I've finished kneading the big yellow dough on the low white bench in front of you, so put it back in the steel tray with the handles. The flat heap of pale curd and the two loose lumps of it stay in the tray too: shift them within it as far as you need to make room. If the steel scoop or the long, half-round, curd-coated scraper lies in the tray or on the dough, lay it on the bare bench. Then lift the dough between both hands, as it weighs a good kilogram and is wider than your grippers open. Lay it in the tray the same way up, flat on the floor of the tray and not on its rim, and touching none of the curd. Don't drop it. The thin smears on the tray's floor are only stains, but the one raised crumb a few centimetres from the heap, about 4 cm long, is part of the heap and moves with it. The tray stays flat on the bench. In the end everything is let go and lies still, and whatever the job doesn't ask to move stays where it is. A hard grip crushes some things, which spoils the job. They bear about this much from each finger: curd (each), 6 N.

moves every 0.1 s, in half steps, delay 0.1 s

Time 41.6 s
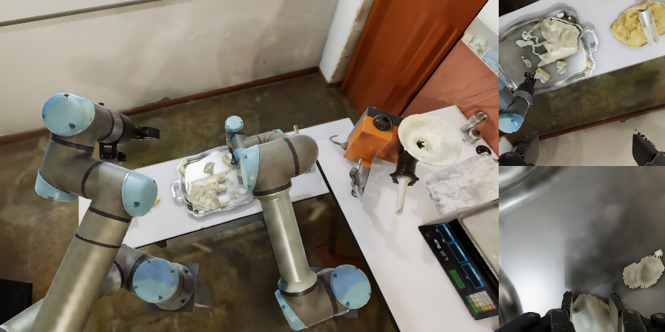C561 R485815430500600500483500401038 L425668369503589546400501505088

R457504493
R462504493
R462502493
R478502495
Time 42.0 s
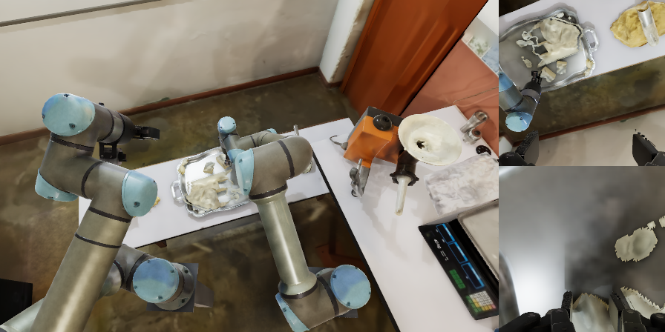C561 R478815429500600500483500401038 L425668369503589546400500505088

R490502498
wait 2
R507488499
R514472497
R514432497
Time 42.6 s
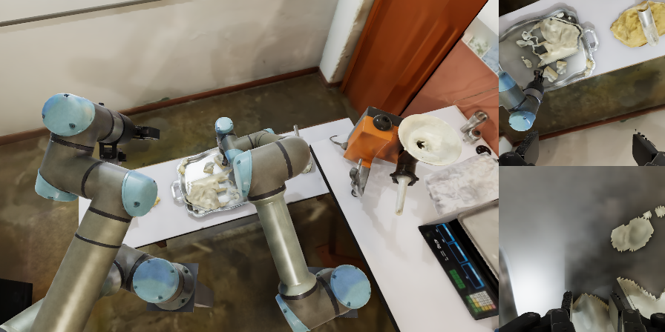C561 R477814428500600500483500401038 L425668369503589546400500505088

R509402499
R503384497500516500462
R505388493500534500462
R501394487500560500464
